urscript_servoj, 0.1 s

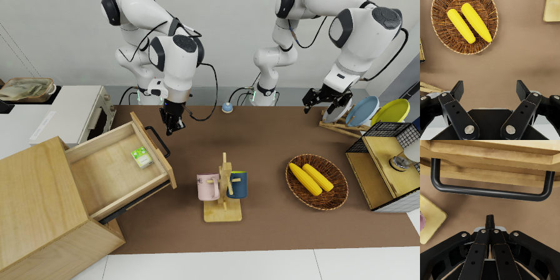R joints 13 11 14 -91 -19 101 82, 592 -170 276, 17 -24 -96, -77 -63 2, 1. L joints 2 4 -5 -86 -1 86 2, 564 385 351, -3 -4 -100, -1 -100 4, 87. Camera 1086 -48 901, -59 4 -81, 4 100 3
servoj([0.2239, 0.1993, 0.2408, -1.5815, -0.3333, 1.7702, 1.4360]) # right
rq_move(254) # right
servoj([0.0336, 0.0625, -0.0852, -1.5011, -0.0153, 1.5069, 0.0275]) # left
rq_move(2) # left

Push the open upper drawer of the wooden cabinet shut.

servoj([0.2341, 0.1993, 0.2380, -1.6113, -0.3704, 1.7971, 1.5271]) # right
rq_move(255) # right
